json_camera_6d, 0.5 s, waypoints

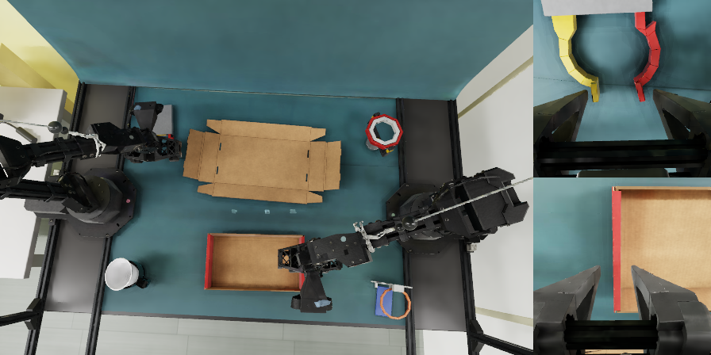R 101 222 901, -2 34 94, -100 -2 -1, 29. L -316 -66 1042, 1 12 99, 100 -5 0, 64. Camera 1026, 0 -24 -97
{"right": {"position": [0.101, 0.222, 0.901], "rotation": [-0.020, 0.938, -0.345, -1.000, -0.024, -0.009], "gripper": 0.029}, "left": {"position": [-0.316, -0.066, 1.042], "rotation": [-0.046, -0.991, 0.122, 0.999, -0.047, 0.000], "gripper": 0.064}}

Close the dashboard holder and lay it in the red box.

{"right": {"position": [0.101, 0.222, 0.901], "rotation": [-0.019, 0.939, -0.344, -1.000, -0.024, -0.010], "gripper": 0.030}, "left": {"position": [-0.327, -0.058, 1.055], "rotation": [-0.056, -0.989, 0.136, 0.998, -0.054, 0.017], "gripper": 0.049}}
